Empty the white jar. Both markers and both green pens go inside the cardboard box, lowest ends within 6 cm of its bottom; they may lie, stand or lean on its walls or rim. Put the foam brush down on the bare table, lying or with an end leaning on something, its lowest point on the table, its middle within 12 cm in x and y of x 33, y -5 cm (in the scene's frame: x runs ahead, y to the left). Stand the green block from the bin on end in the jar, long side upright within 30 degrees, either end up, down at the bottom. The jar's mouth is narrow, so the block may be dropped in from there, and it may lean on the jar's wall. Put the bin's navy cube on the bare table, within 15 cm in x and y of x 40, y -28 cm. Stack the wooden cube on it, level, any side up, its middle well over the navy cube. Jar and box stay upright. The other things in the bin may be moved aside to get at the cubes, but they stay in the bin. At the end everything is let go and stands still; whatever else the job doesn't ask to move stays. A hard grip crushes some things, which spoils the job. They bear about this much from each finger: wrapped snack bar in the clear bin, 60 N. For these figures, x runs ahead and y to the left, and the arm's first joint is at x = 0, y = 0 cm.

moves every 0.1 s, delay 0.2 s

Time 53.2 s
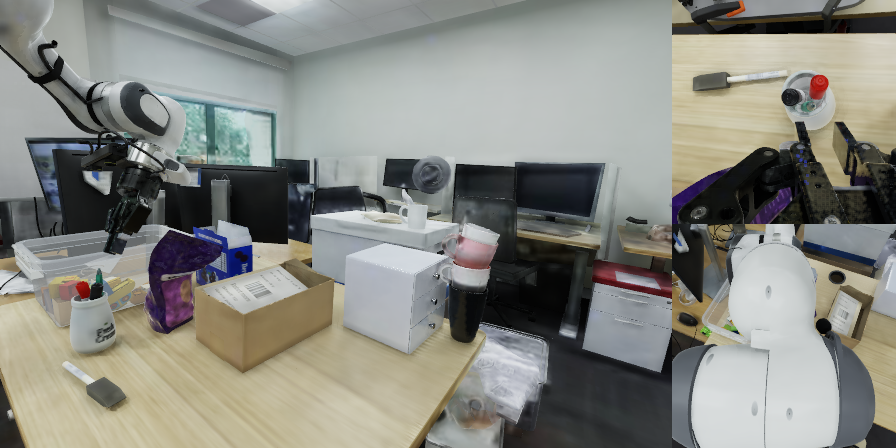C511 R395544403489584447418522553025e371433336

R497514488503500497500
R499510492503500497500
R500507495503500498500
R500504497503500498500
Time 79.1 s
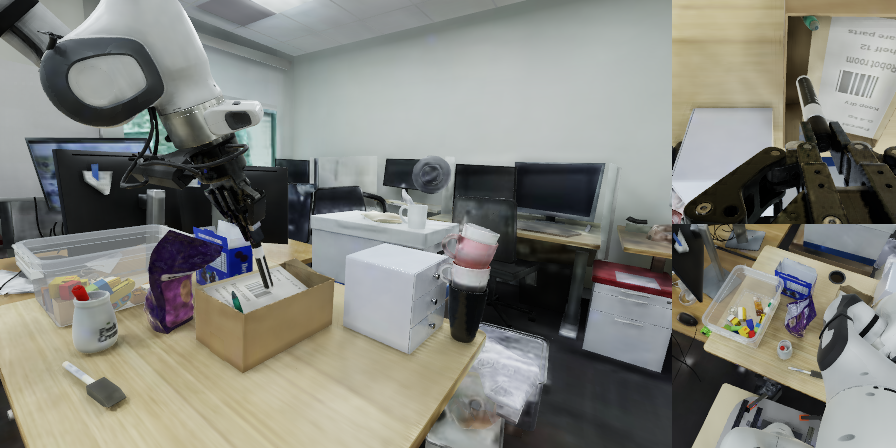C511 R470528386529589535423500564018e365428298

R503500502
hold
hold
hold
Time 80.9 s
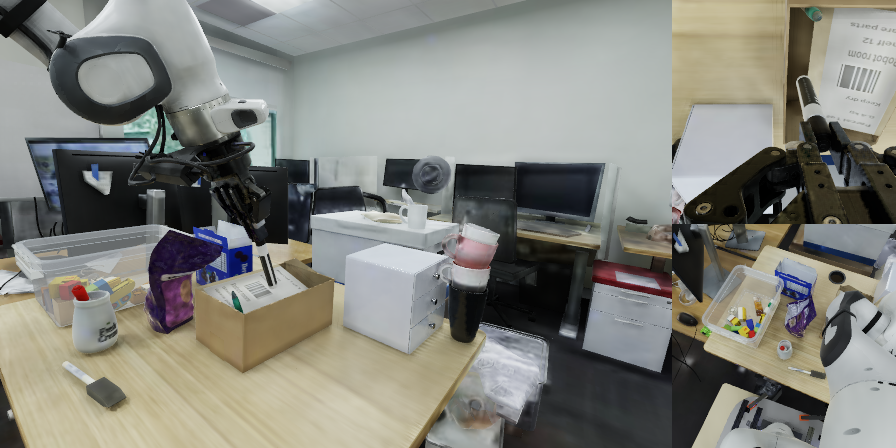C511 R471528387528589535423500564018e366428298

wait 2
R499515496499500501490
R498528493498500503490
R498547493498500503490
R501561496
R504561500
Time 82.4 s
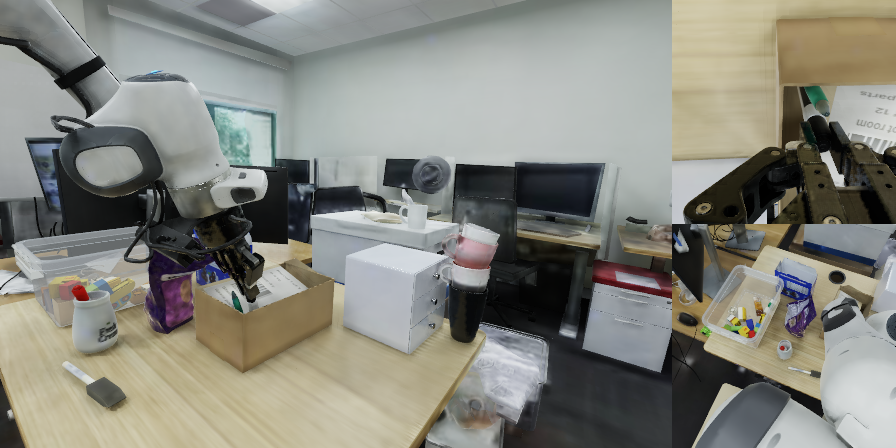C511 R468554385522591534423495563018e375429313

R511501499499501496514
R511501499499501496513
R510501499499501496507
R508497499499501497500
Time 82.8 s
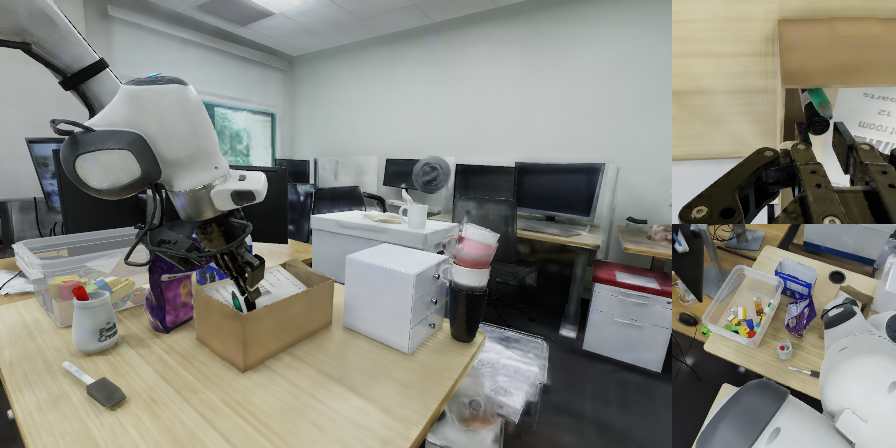C511 R468554385523591534423496563028e375429314

R505493498
R500482496
R496472494498501500500
R483461491498502502500
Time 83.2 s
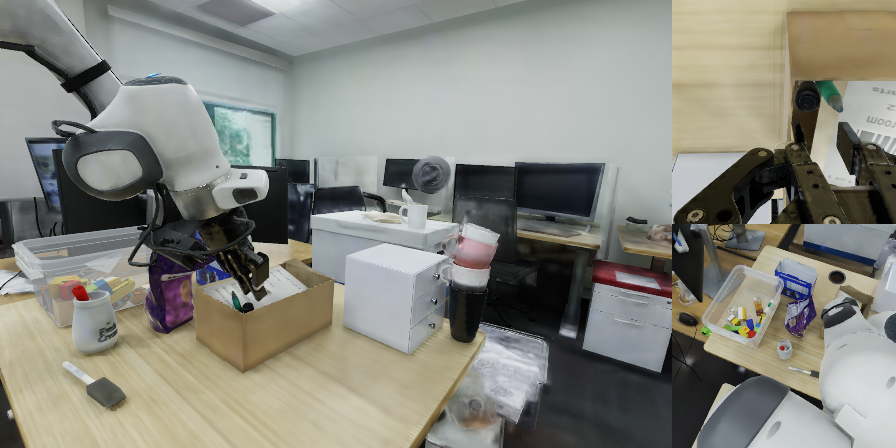C511 R470553385526591533422499563031e375429313

R470454488498502504500
R449453486497503505500
R432456484495504505500
R414467485493505506500
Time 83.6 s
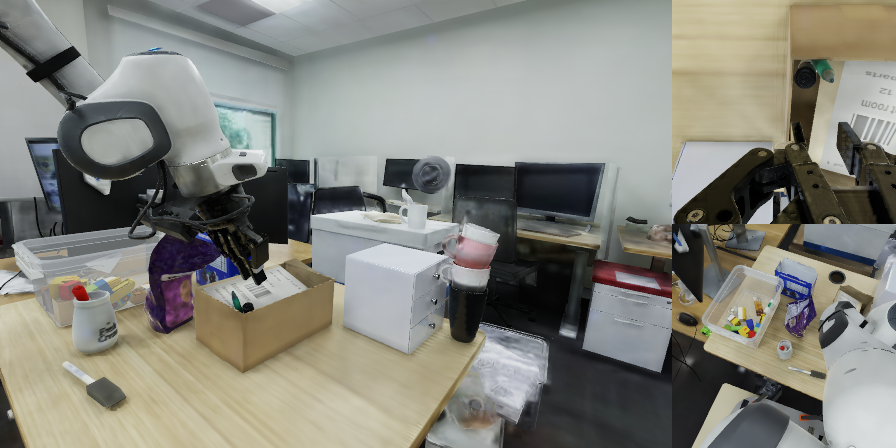C511 R467543385525592530423501563031e369428304

R403476486491506506500
R399487489489506505500
R400494490487507505500
R403502493486507504510
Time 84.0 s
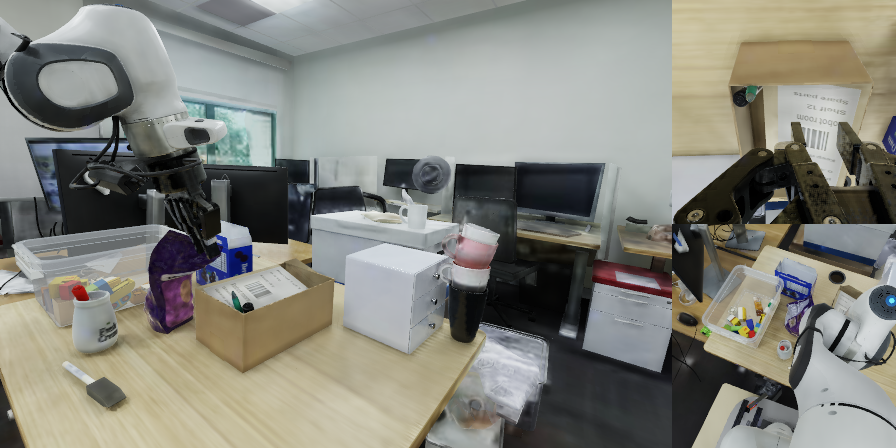C511 R442535386518595524424498565031e356429291

R407507496486508504510
R412512502488508503508
R416515507489508504500
R431517507491507503500
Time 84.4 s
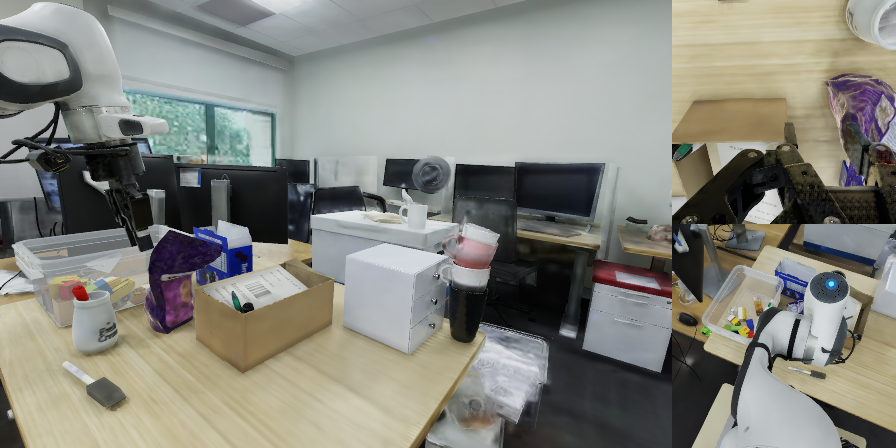C511 R416535388514598513426502567041e347432285

R444517507492507502500
R463519503493506501500
R475520501494506501500
R488515498495505500500
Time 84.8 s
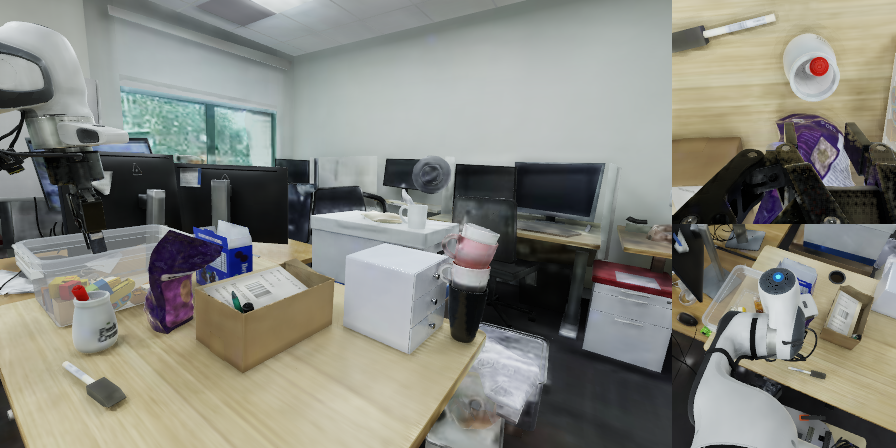C511 R393540394510599506428504569042e346432285

R496510497496505500500
R500505497498504499500
R501501498498504499500
R502500498499504499500
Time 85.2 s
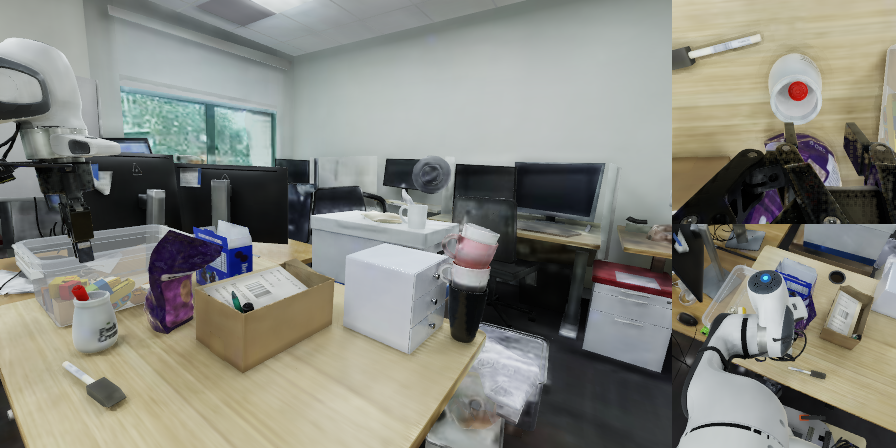C511 R389544394509600502428505569042e347431288

R502500498499504499500
R502500497499503499500
R502501497499502499500
R502500497
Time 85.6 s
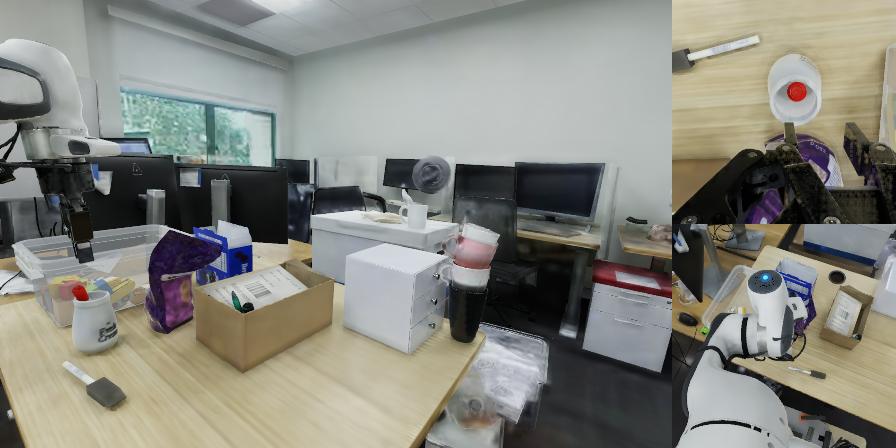C511 R389543394509600502430505571042e347431288

R503500497
R502500497
R501500498
R500500498
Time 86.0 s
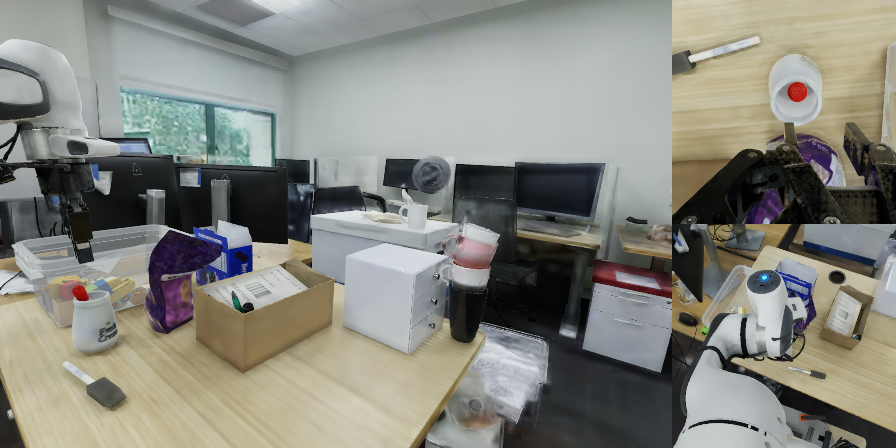C511 R390544394510600502431505572042e347431288

hold
hold
hold
hold
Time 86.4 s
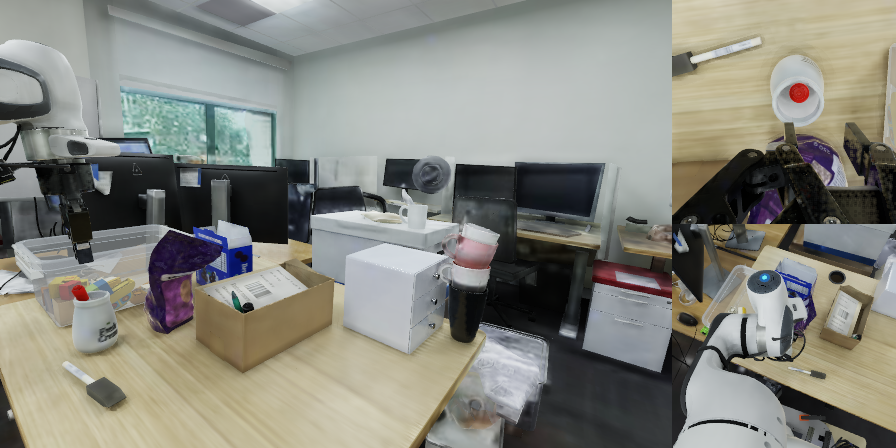C511 R390544393510600501431506572042e347431288

hold
R501511492498493504500
R501522485496486508500
R501533484495483511500
R499540486496484512500
R496538493498489510500
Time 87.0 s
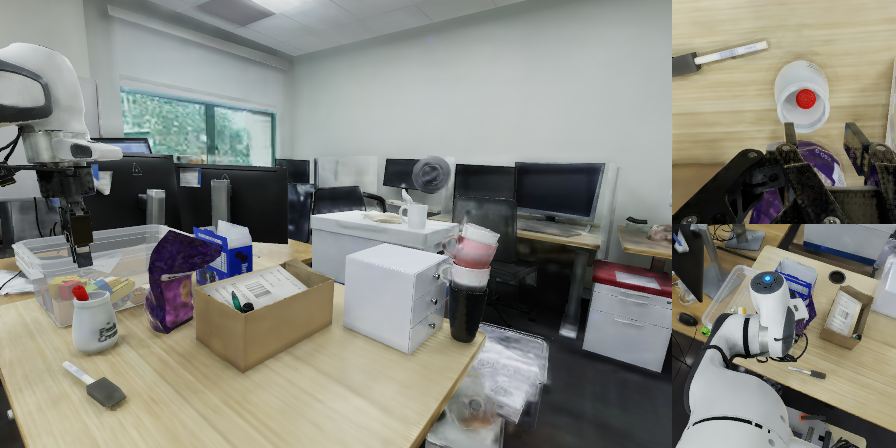C511 R390546391507600499426506567042e348430290

R494533500501493507500
R494523504503496504500
R495515505503497503500
R495508505504498502500
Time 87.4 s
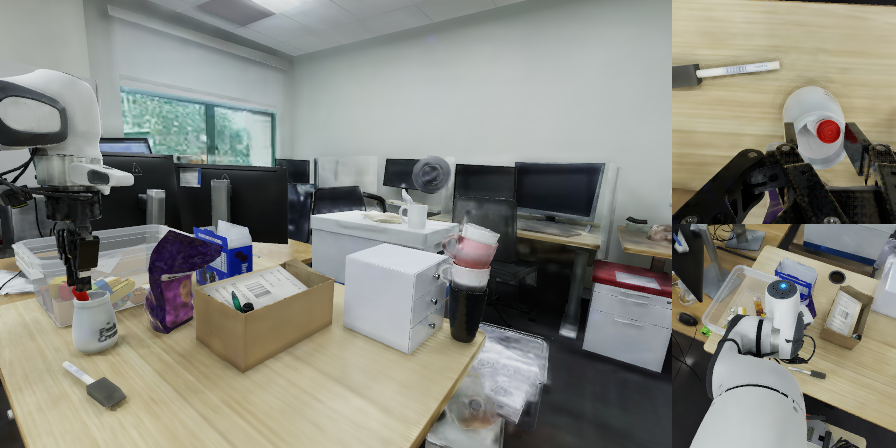C511 R391556387500600493419504559042e352429295

R496504505504499502500
R496503505504499502489
R497503504504499502488
R497503503504499502461
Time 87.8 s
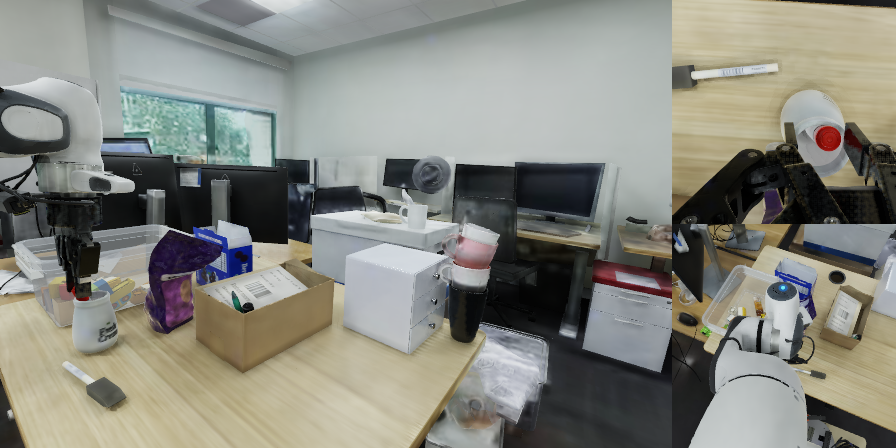C511 R390557387500600493419504558040e354428297

R498503501502499501470
R499502500501500501471
R499501500501500500480
R499500499500500500482
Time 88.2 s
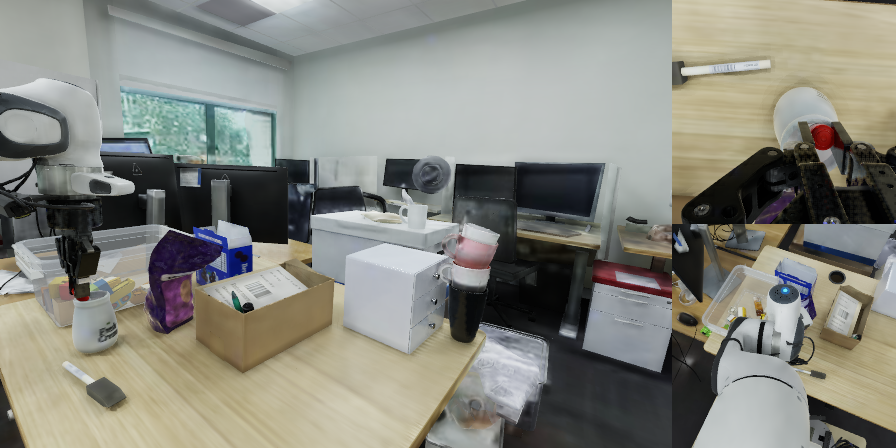C511 R390558388498600496418501558020e354428297

R499500499500500500482
R499500499500500500482
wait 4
R498489496
R498478493
R496465490
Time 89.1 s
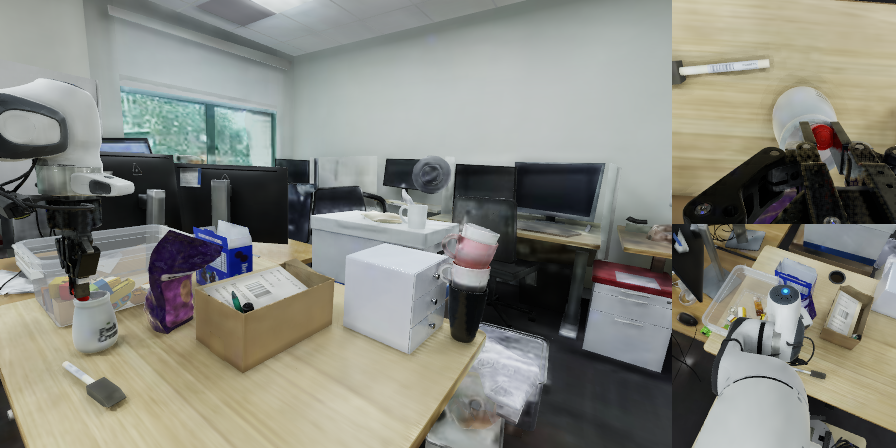C511 R390558389498600497418500558019e354428296

R495454487
R495447487
R495444488
R495444488
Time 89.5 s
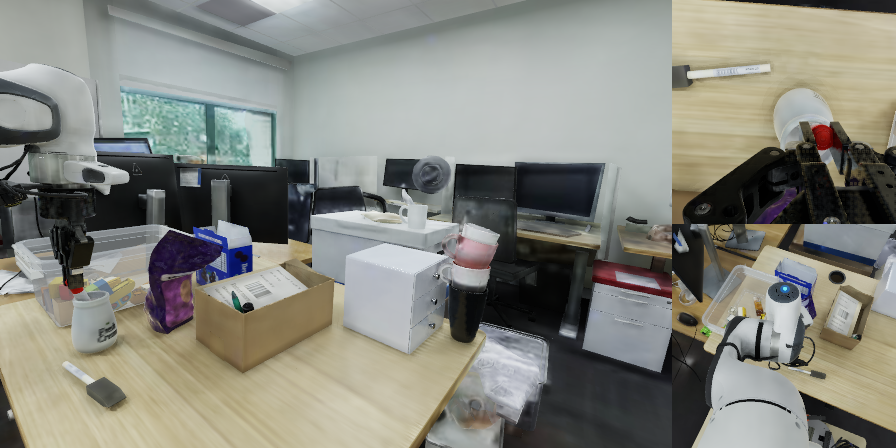C511 R388550386498600497418500558019e351431288

R494445488
R497448489
R500451489
R514457491
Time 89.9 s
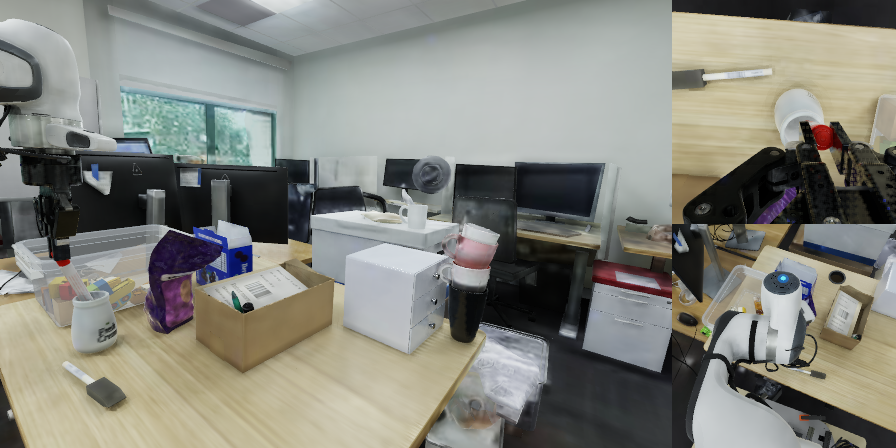C511 R386536383498600498418500557019e346435277

R528461493
R554468496498502499490
R577473497498502498490
R595480499497503497490
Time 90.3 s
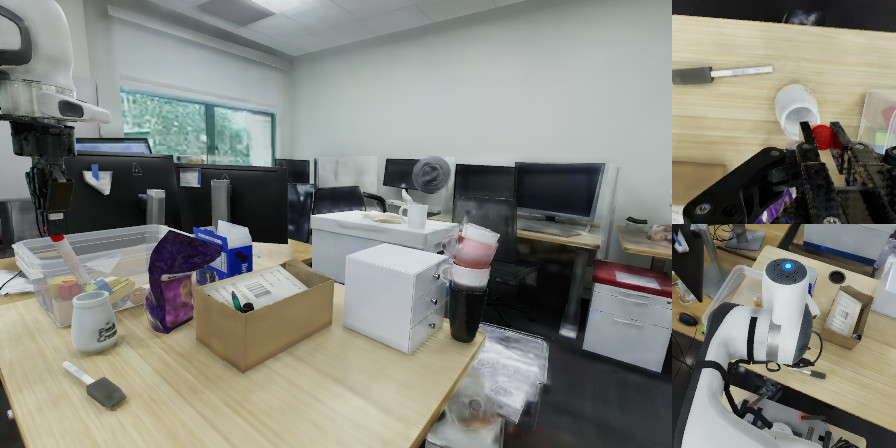C511 R389526382497600501418497557019e345436274

R604486502497504497490
R609493507497504496490
R612498511497504495490
R613503512497503495490
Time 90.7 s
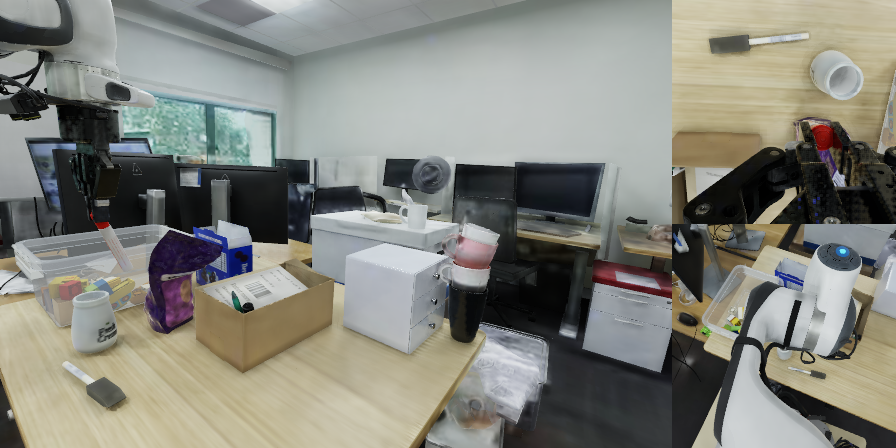C511 R410522382498600504419495559019e348434279

R613505512497503495490
R611508511497503496490
R609509511497503496490
R596511510497502497490
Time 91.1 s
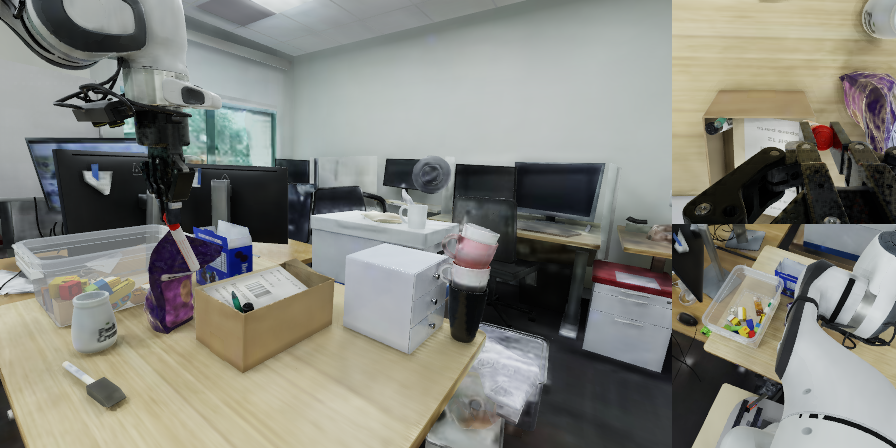C511 R438522385500600507421496562019e358429294

R582512511497502498490
R563513510497501498490
R549514509498501498490
R533509507
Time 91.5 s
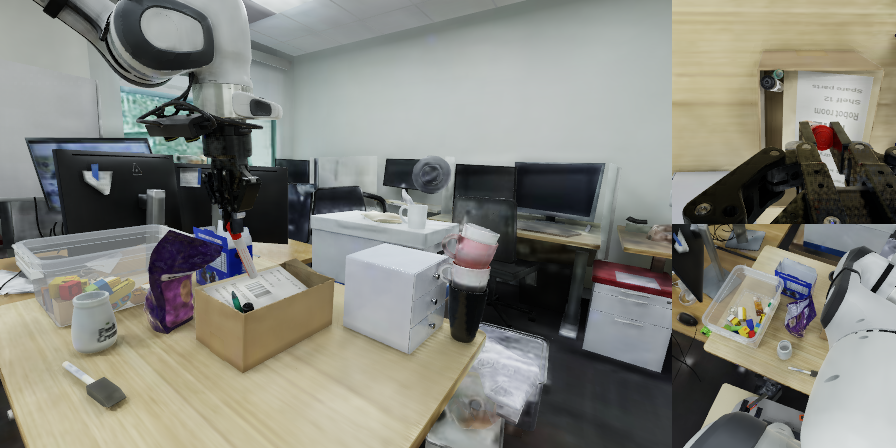C511 R462526386503600507422498563019e369428309

R523504504
R516499502
R513496501
R512495500
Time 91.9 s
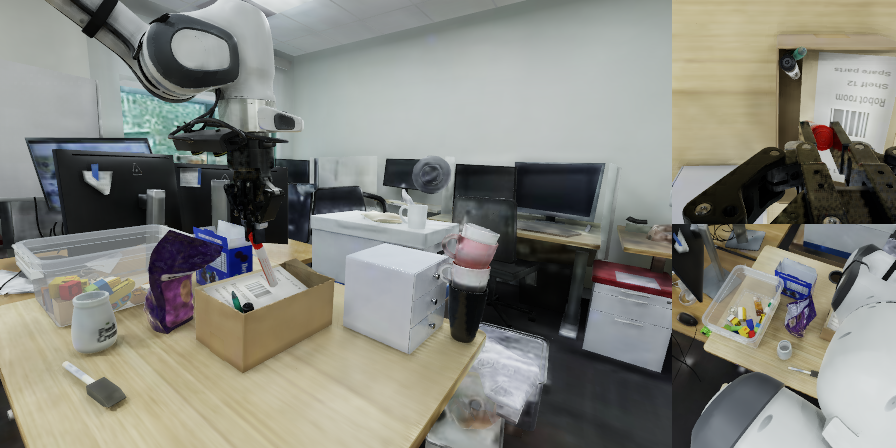C511 R469530388503600506423499563019e374429316

R512496500
R510497500
R507500500
R503501500
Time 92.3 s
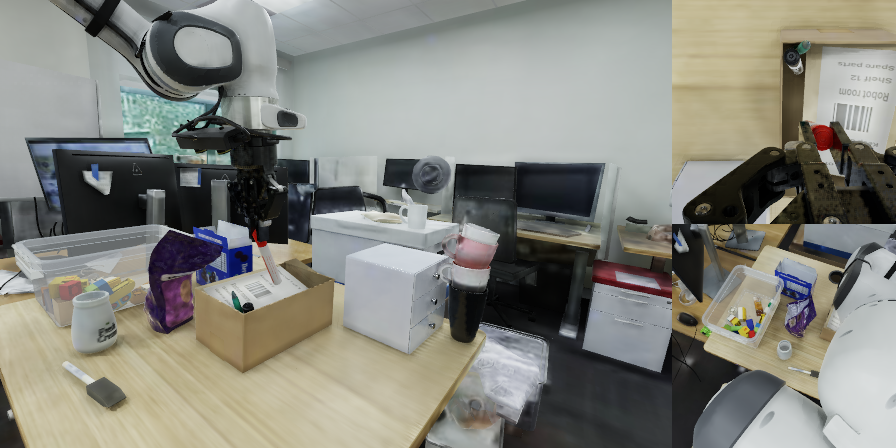C511 R472529388505600507423499564019e375429316

hold
R498500500
R497499499
R496498499
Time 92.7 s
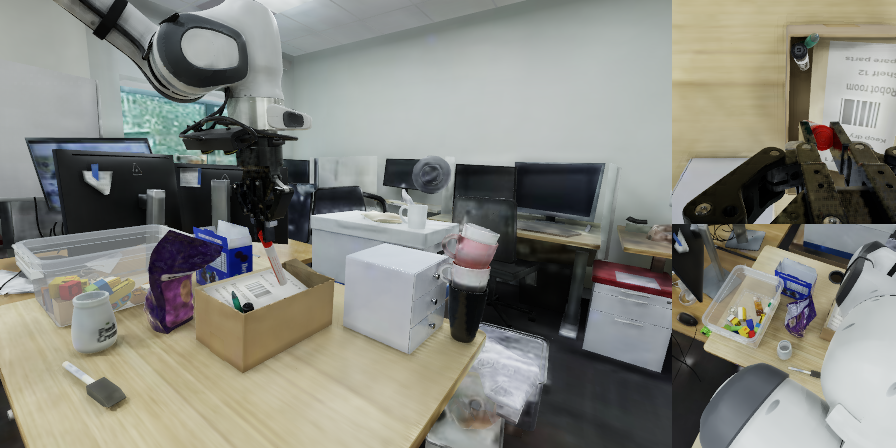C511 R473529389505600506423500564019e376430318

R497498498
R498499498
R498499499
R498499499
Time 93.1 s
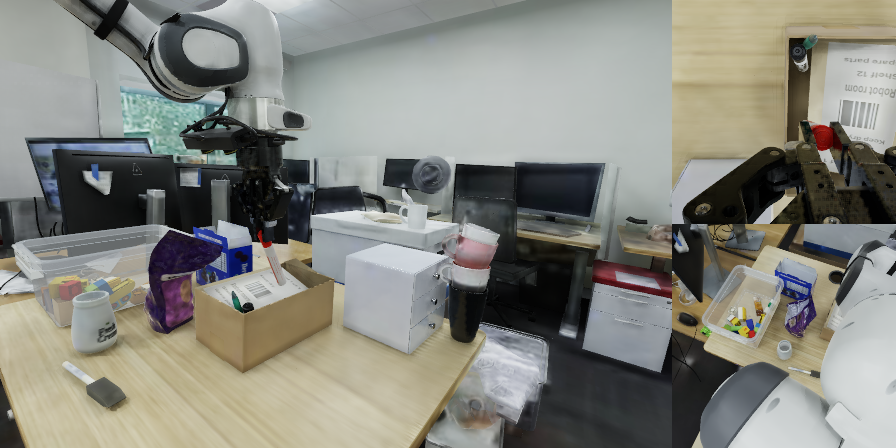C511 R473529389504600505423500564019e376430318

R498499499
R498499499
R499499499
R499499499
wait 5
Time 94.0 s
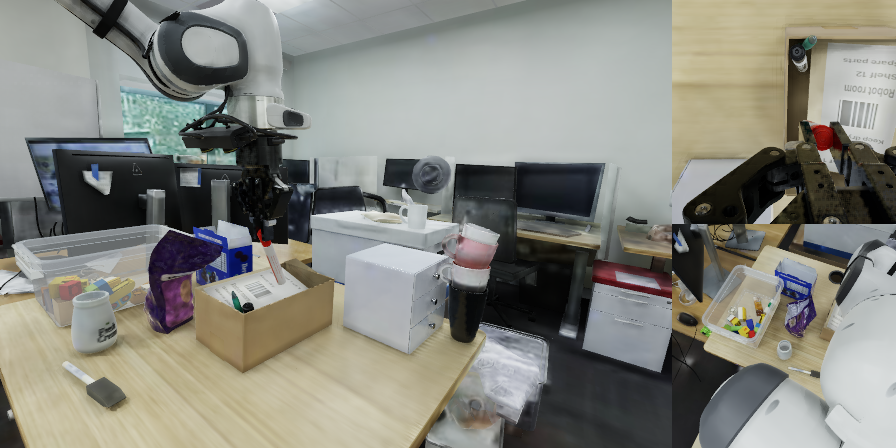C511 R473529389504600506423500564019e376429318

R498515496
R497530492499501500490
R498548493
R502561497
R505561501
R506557504
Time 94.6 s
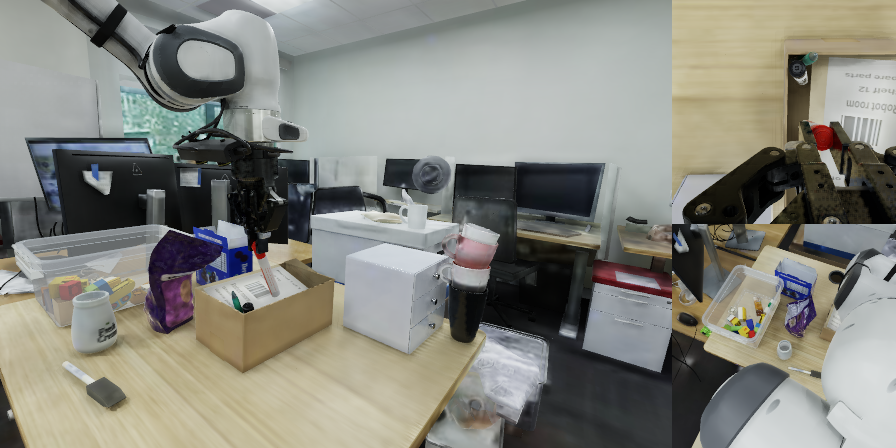C511 R470538386503600504423500564019e377430319

R508544505
R508534506
R508521506
R507512506502499498490
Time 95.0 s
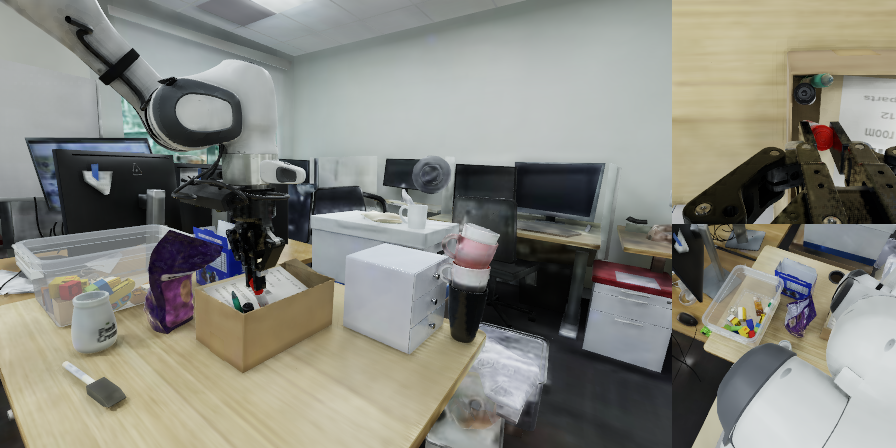C511 R470552385503600503424500564019e380431323

R507506506502499498514
R507504506502500498513
R507504505502500498513
R507504505502500498506
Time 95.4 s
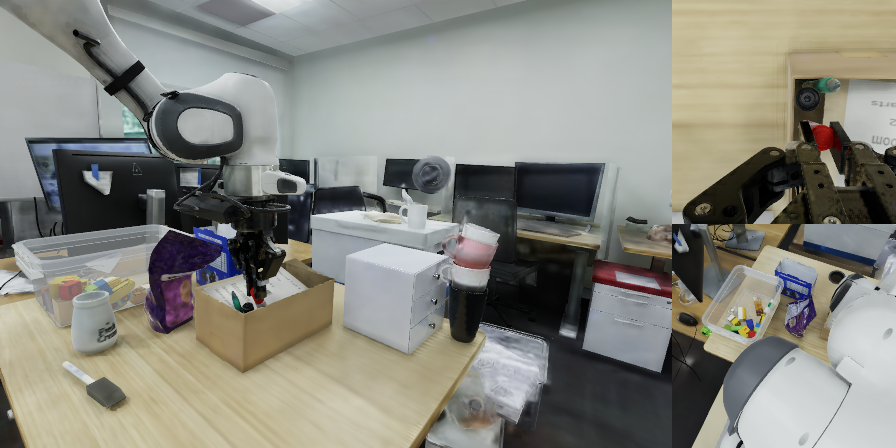C511 R470554385503600502423500564025e381432325

R504495504
R502485502
R488478499499498500500
R475472496497496501500
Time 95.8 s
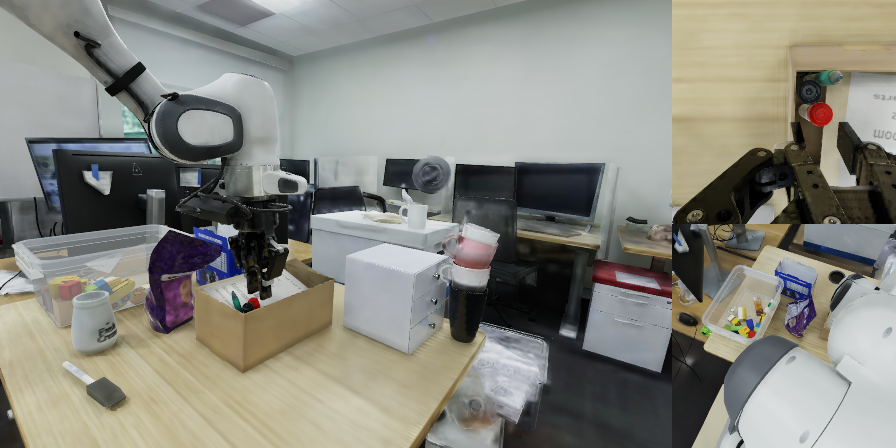C511 R471554386504600504423501564032e381432325

R448469493493492502500
R426468489490489503500
R409470490487486504500
R401471492486484505500
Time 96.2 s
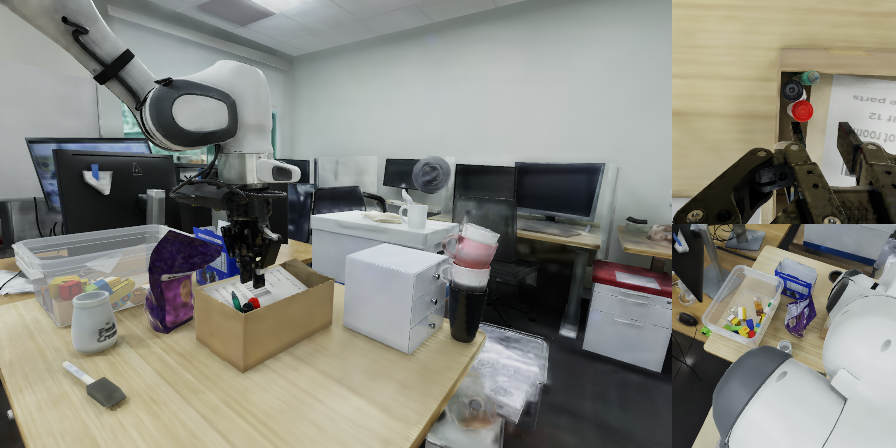C511 R466549387503600502420501560032e377431321

R400475495484483505500
R402479498482482504500
R406484503480480504500
R410488508479479503500
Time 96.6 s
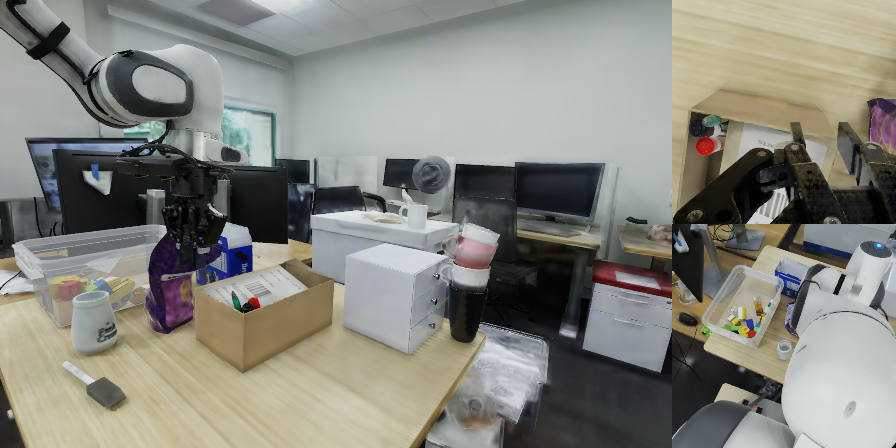C511 R433541389496599488409501541032e367428312

R415492514479478503524
R420493520478478503524
R424496529478479503521
R427499537478479504512
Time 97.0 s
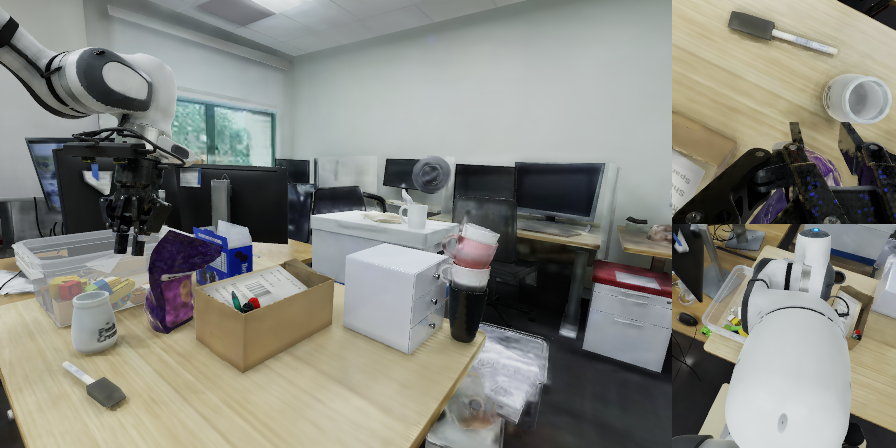C511 R407540393495596472402501519038e363428312

R429505545478481504500
R431509550479482505500
R437512553480484504500
R443515555481485504500
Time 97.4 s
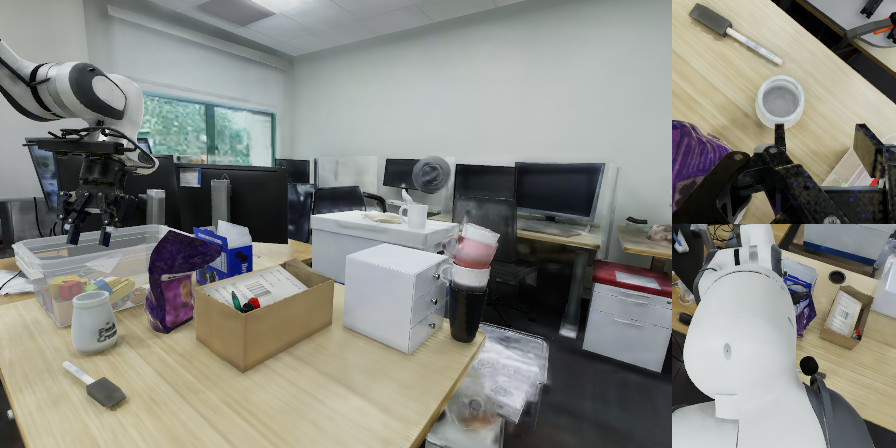C511 R380540404501588453400497492055e363431328

R451517554483488503500
R457519552485490502500
R468520545488492501500
R477519538490494500500
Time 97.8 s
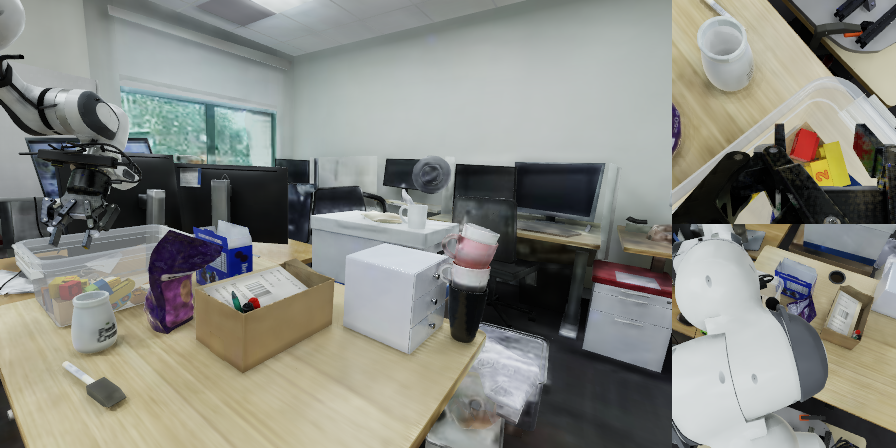C511 R361546418505581442403489477055e363439349

R488518527492495499500
R495517518493496498500
R501509510495497496500
R505501506496498495500
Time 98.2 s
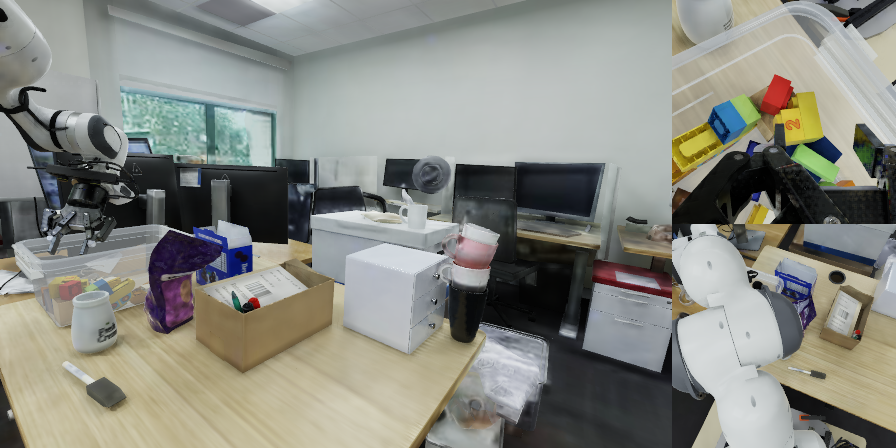C511 R353554427505578437405484472055e362449362

R507495503497498495500
R508491502498498495500
R508491501498498495500
R508492500498499494500
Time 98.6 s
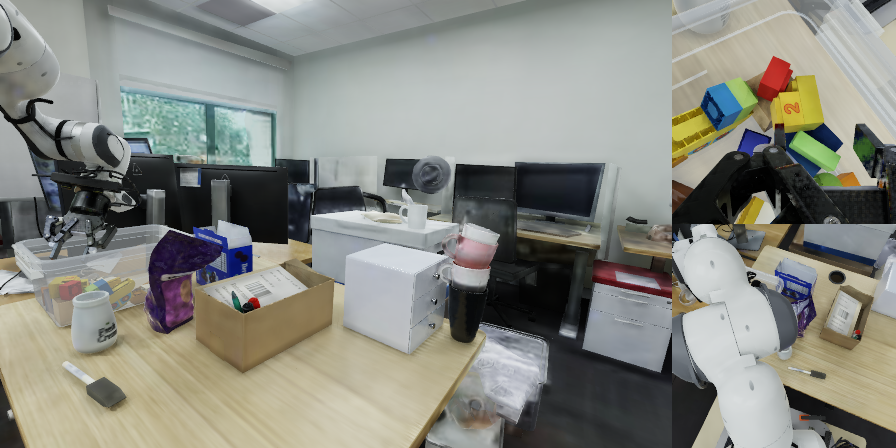C511 R352557429505577436406482472055e362452366

R507494500498499495500
R504498500499500496500
R503500500499501497500
R502502500
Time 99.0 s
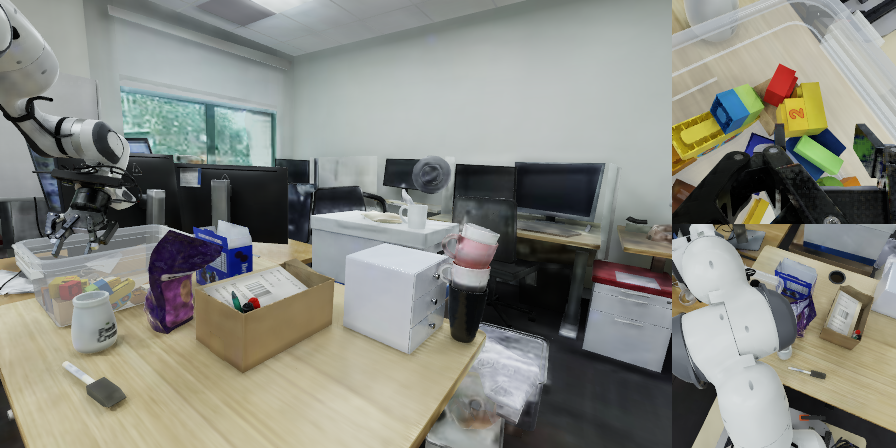C511 R354555428508576435406484470055e361452366

R501502500
hold
hold
hold
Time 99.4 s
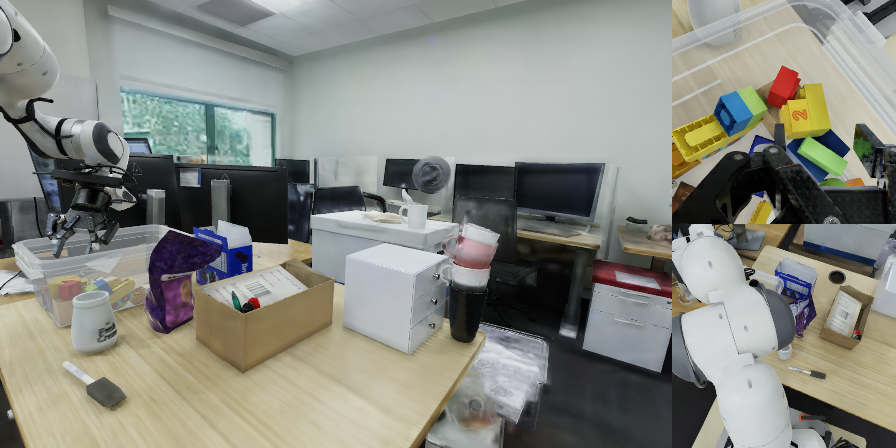C511 R354555428509575434405486471055e361453366

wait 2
R500509495500499500500
R501519491
R502524487500498500500
R503527485
R503524487502498501500
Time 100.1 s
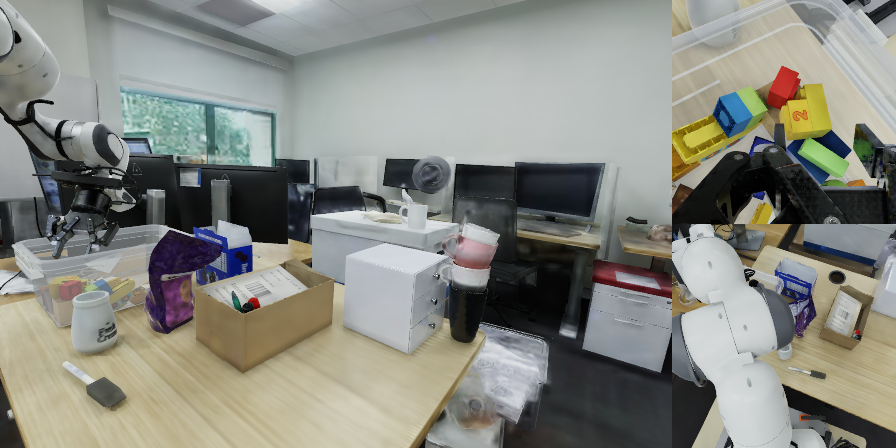C511 R354557427510574433405486471055e361453367

R503520488503498501500
R502513492503498501500
R502508495503498501500
R502504497503498501500
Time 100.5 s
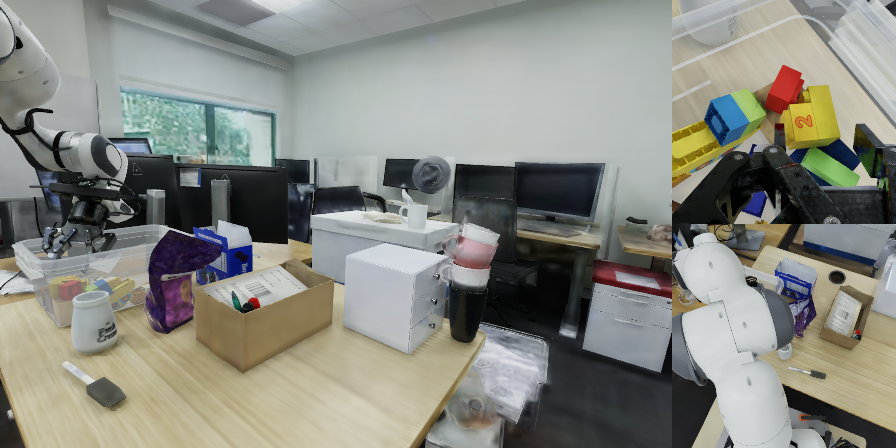C511 R354562424510573433405486471055e361453367

R502503498503499501500
R502503498503499501500
R502503498503499501500
R503505495503499501500
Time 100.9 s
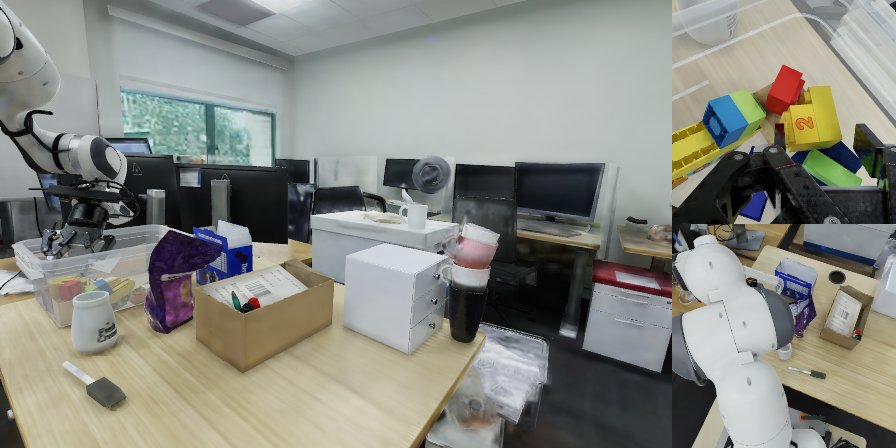C511 R354563424510573433405486471055e361453367

R503506492
R503505491
R503505492
R503503494
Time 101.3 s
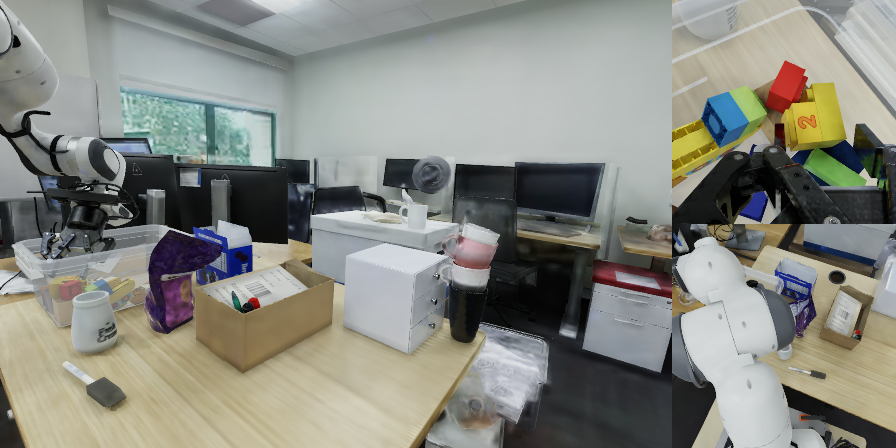C511 R355565423510575434405487470055e361452366

R502501496
R502500498
R502499499
R502499500500499501494
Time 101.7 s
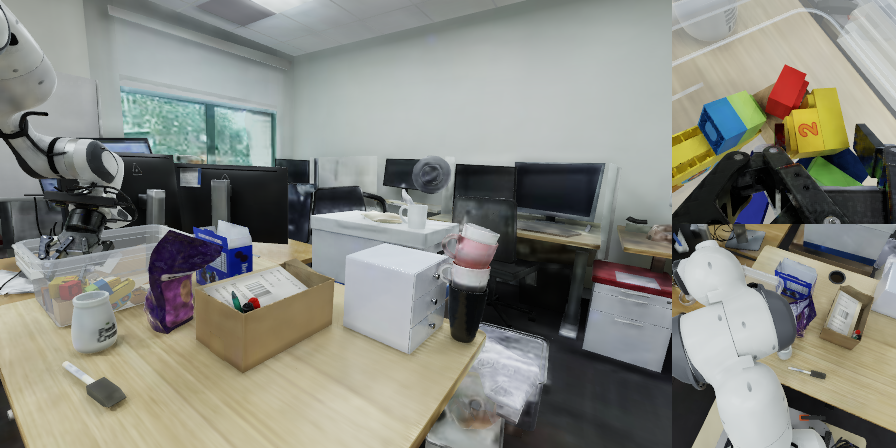C511 R355566421510575434405487470055e361452365

R501499500500499501494
R500500500500499501460
R500500500500499500460
R499500500500500500460
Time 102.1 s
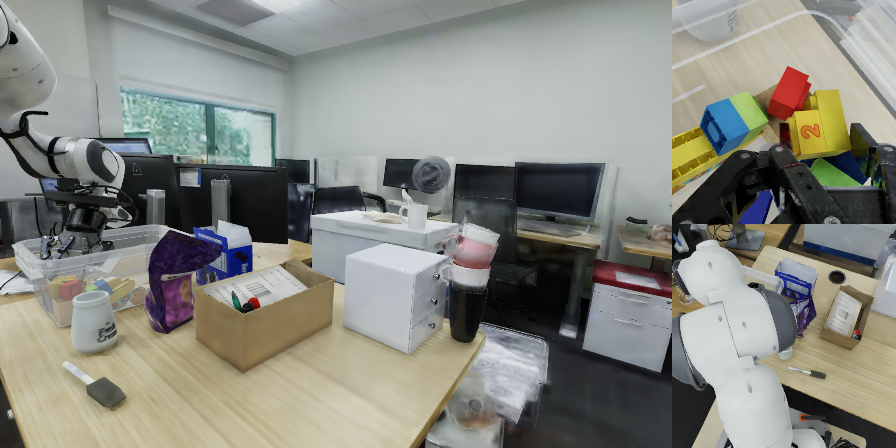C511 R355566421510575435406486469047e361451365

R499500500500500500460
R499500500500500500460
R499500500500500500460
hold
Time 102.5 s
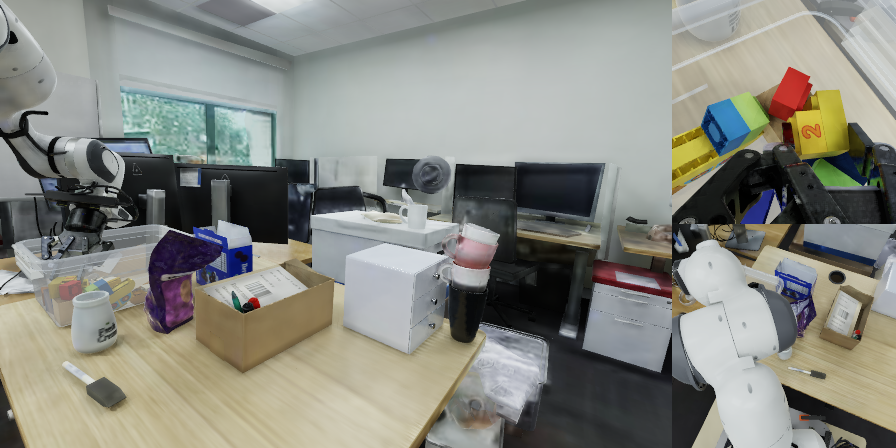C511 R356566421510575435406486469045e361451365

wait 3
R501489501
R501477501
R502471508502500500490
R502466513502500500490
R507476529506499499490
R513488543510499499490
